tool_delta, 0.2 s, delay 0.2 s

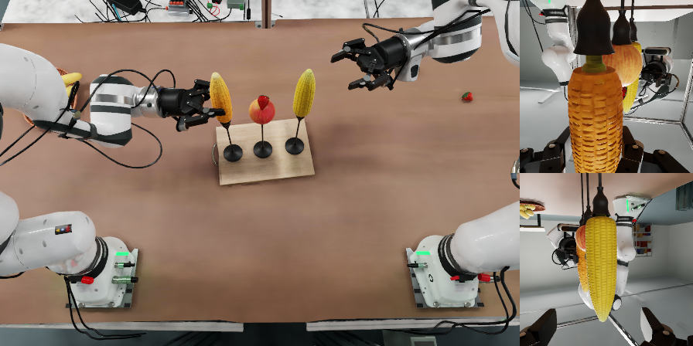R 195 661 533, -92 1 -40, 40 0 -92, 89. L -110 693 468, 97 -20 -15, 15 0 99, 53. Camera 1030, -2 93 36, 100 2 0

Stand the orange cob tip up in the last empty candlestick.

R500500500500500500500 L509501498500500500459
